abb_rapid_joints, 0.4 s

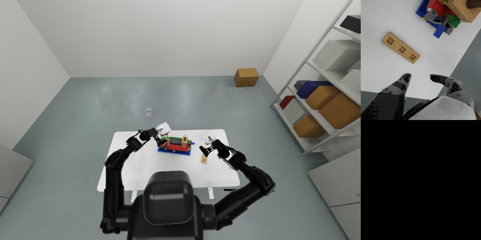R joints 112 -58 -29 100 -84 11 -7, 474 -254 237, 22 4 -98, 89 41 21, 28, tips -1 124 193, 0 172 211, -15 121 160, -37 126 155, -59 132 151. L joints -94 14 6 -48 103 -10 -18, 569 34 208, 24 -7 -97, 53 -82 19, 15, tips 6 110 200, 7 160 212, 18 115 159, 40 119 155, 62 123 151. Camera -51 -45 1141, 63 -3 -77, -3 -100 2
T_ROB_R: MoveAbsJ [112.4,-58.2,-28.8,100.0,-84.0,11.2,-7.5], vmax, fine, tool0;
T_ROB_R: g_MoveTo 27.9;
T_ROB_R: Set_thumb [-0.6,123.9,193.2];
T_ROB_R: Set_index [0.1,171.6,211.0];
T_ROB_R: Set_middle [-15.5,120.6,159.5];
T_ROB_R: Set_ring [-37.0,126.3,154.5];
T_ROB_R: Set_little [-58.5,132.4,150.6];
T_ROB_L: MoveAbsJ [-94.4,14.2,6.0,-48.2,103.4,-9.7,-17.8], vmax, fine, tool0;
T_ROB_L: g_MoveTo 15.1;
T_ROB_L: Set_thumb [6.2,109.5,199.7];
T_ROB_L: Set_index [7.3,160.3,212.3];
T_ROB_L: Set_middle [18.3,114.7,159.2];
T_ROB_L: Set_ring [40.5,119.3,155.1];
T_ROB_L: Set_little [62.3,123.2,151.1];

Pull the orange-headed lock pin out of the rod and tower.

T_ROB_R: MoveAbsJ [113.1,-62.0,-28.7,100.0,-81.1,13.3,-7.4], vmax, fine, tool0;
T_ROB_R: g_MoveTo 33.9;
T_ROB_R: Set_thumb [-0.6,124.6,193.0];
T_ROB_L: g_MoveTo 0.0;
T_ROB_L: Set_thumb [6.2,109.4,199.7];
T_ROB_L: Set_index [7.3,160.4,212.3];
